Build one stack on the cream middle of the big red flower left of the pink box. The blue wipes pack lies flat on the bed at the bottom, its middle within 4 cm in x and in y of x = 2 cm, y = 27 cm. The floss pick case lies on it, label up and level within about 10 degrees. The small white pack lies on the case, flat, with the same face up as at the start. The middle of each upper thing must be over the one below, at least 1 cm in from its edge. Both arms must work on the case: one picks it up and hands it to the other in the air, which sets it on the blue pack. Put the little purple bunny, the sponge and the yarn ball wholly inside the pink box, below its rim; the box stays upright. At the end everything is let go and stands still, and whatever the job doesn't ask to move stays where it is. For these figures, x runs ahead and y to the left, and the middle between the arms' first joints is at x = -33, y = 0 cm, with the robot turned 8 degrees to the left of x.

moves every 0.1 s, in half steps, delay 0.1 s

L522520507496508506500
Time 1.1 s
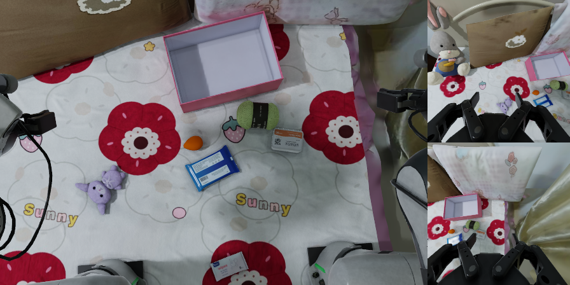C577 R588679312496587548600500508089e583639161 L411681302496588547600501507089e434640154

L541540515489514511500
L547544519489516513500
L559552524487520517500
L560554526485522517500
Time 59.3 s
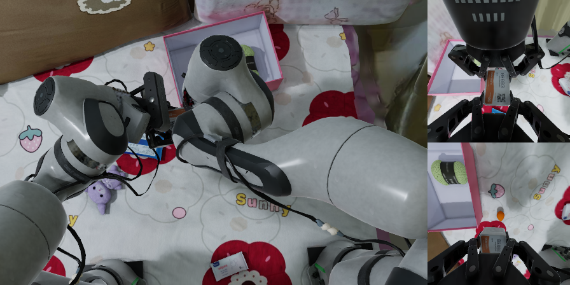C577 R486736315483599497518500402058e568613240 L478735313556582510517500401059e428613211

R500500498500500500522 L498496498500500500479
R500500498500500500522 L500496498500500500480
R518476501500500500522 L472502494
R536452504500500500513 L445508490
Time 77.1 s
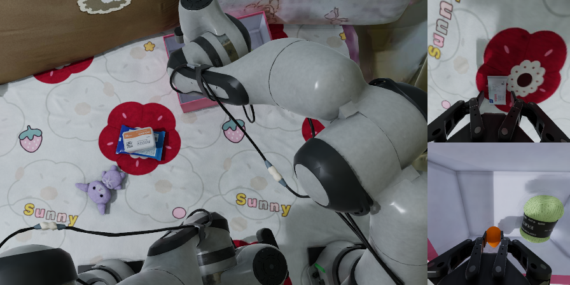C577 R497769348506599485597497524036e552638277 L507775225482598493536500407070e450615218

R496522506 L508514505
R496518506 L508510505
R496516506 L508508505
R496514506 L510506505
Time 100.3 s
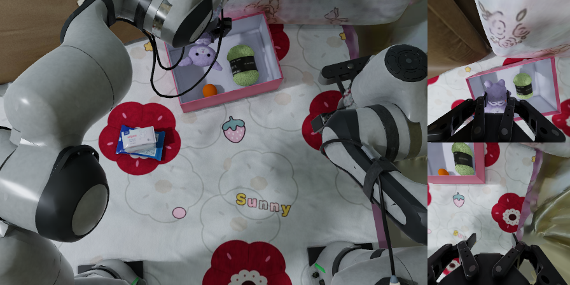C577 R572732309500600500597500524089e589614202 L493737369499600509600501498045e438631265

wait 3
L502528500502498498490
L504558502
L504562504
L502580504
L502590504
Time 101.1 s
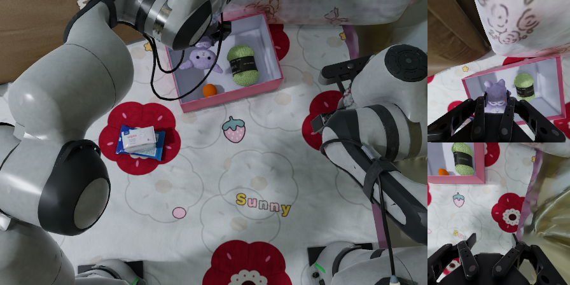C577 R572732309500600500597500524089e589614202 L493743369500600508600500499045e438633267

L500580502
L500584500
L500586500
L500568500
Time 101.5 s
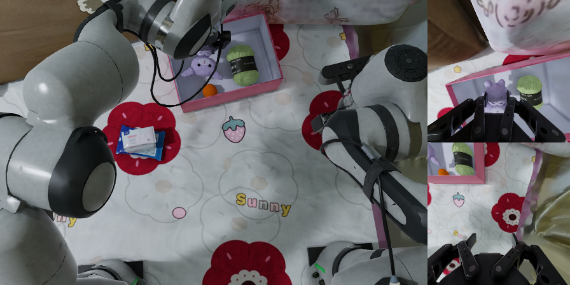C577 R572732309500600500597500524089e589614202 L494756370501600508600500499045e438637272

L500554500
L500542500
L498528502
L498522502
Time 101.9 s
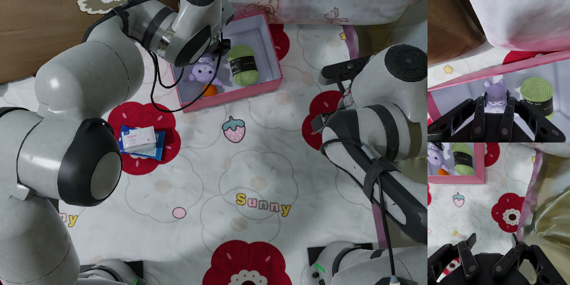C577 R572732309500600500597500524089e589614202 L494766369501600507600499499045e439641276

L498514502
L498512502
L498508502
L498506502
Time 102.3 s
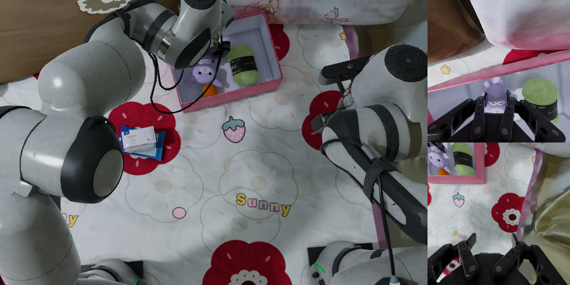C577 R572732309500600500597500524089e589614202 L494768369500600507600500499045e440642276

L498504502504502500521
L500502502504502500521
L500502500504500500521
L498500498502500500517
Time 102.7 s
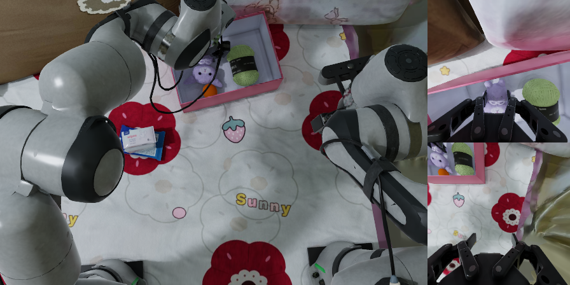C577 R572732309500600500597500524089e589614202 L494769370500600509600500499055e440643277

L498500496502500502505
L496498496
L496466496
L498436498
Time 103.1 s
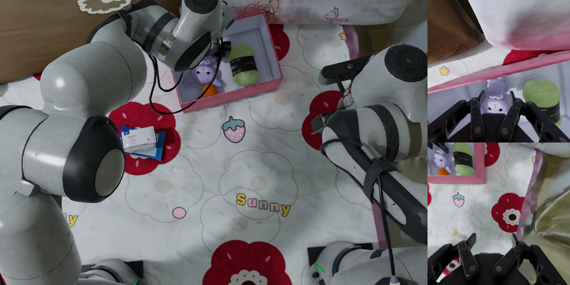C577 R572732309500600500597500524089e589614202 L494769370500600510600500499066e440642276

L490400497
L484374493
L465364488494500500524
L447368484492500497524
